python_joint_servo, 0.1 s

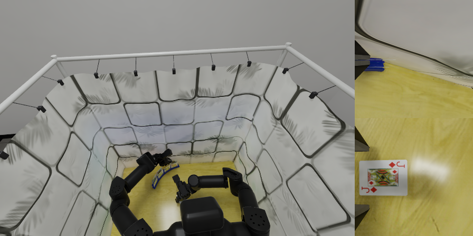R joints -63 -17 96 -92 -140 30 -75, 302 39 47, 1 0 -100, 37 -93 0, 74. L joints -68 40 -82 -78 35 26 -37, 573 117 133, 27 -56 -78, -95 -26 -14, 1. Camera -64 75 1297, 70 -4 -72, -9 -100 -3
right.servo_j([-1.098, -0.299, 1.675, -1.612, -2.450, 0.522, -1.306])
right.gripper.move(0.074)
left.servo_j([-1.193, 0.706, -1.434, -1.360, 0.615, 0.450, -0.651])
left.gripper.move(0.001)

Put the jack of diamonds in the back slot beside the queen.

right.servo_j([-1.093, -0.286, 1.687, -1.580, -2.431, 0.526, -1.278])
left.servo_j([-1.192, 0.701, -1.434, -1.347, 0.615, 0.449, -0.661])
left.gripper.move(0.000)
